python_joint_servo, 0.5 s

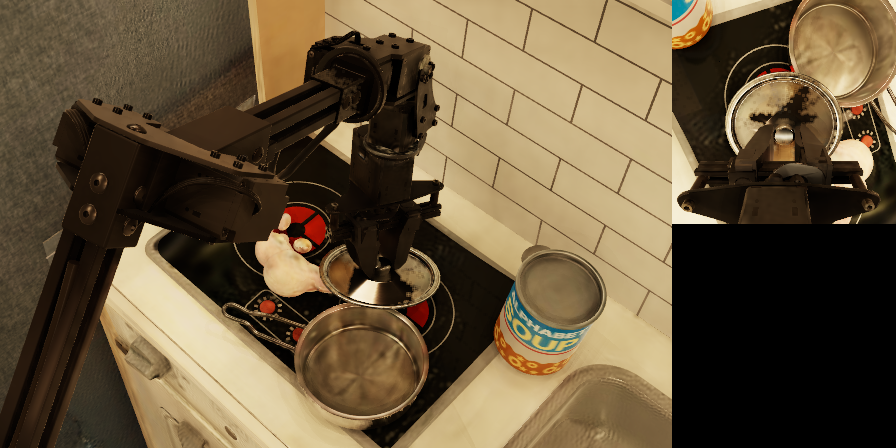R joints 14 48 -22 -4 83 -57, 377 77 30, -28 -19 -94, -92 33 20, 17. Camera 58 -195 609, 43 43 -79, 71 -71 0
arm.servo_j([0.240, 0.836, -0.391, -0.065, 1.448, -1.001])
arm.gripper.move(0.017)

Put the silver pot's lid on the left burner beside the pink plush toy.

arm.servo_j([0.251, 0.746, -0.372, -0.031, 1.446, -0.996])
arm.gripper.move(0.000)
